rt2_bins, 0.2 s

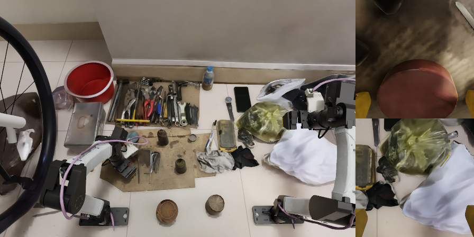R 281 -401 304, 45 3 -89, 3 -100 -2, 94. L 216 310 19, 0 1 -100, -63 -78 0, 94. Camera -104 44 994, 51 1 -86, -1 -100 -1

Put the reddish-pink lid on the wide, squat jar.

0 128 128 128 128 128 128 0 128 128 128 128 128 128 107
